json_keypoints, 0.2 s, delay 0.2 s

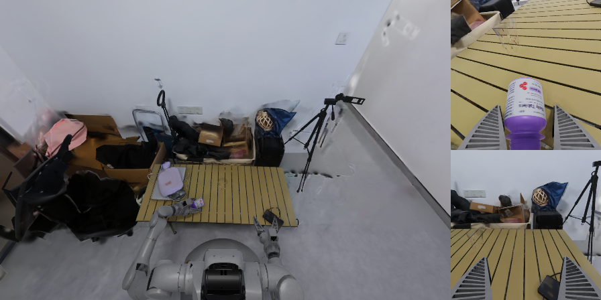R 347 -259 216, 94 0 -33, 0 -100 0, 119. L 520 200 34, 50 -54 -68, -85 -47 -25, 85. Camera -103 10 1340, 67 -2 -74, 0 -100 2
{"right": {"points": [233.2, -258.4, 254.9, 346.7, -189.2, 215.5, 346.5, -328.1, 215.6]}, "left": {"points": [460.7, 264.8, 115.8, 475.6, 175.3, 21.4, 564.6, 224.1, 47.3]}}

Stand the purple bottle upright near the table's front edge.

{"right": {"points": [233.2, -258.4, 254.9, 346.7, -189.3, 215.5, 346.5, -328.0, 215.6]}, "left": {"points": [462.3, 266.8, 116.6, 486.3, 182.9, 23.9, 558.0, 222.4, 45.3]}}
